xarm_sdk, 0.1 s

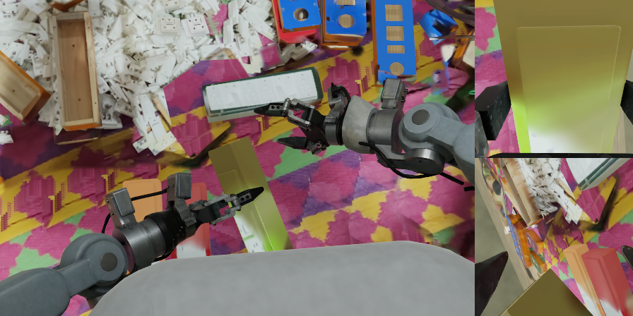R 385 -61 174, 25 82 -51, -34 -42 -84, 101. L 264 -17 188, 37 -82 -44, -7 -50 87, 82. Camera 96 16 1201, 22 -2 -97, -9 -100 0
right.set_servo_cartesian([384.6, -61.3, 174.0, -121.5, 9.9, -23.2])
right.set_gripper_position(850)
left.set_servo_cartesian([264.0, -16.8, 187.6, 116.9, -13.9, 17.4])
left.set_gripper_position(684)

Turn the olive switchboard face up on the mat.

right.set_servo_cartesian([405.5, -54.3, 167.0, -127.7, 11.7, -29.8])
left.set_servo_cartesian([252.8, -31.1, 178.2, 126.0, -13.5, 13.7])
left.set_gripper_position(342)
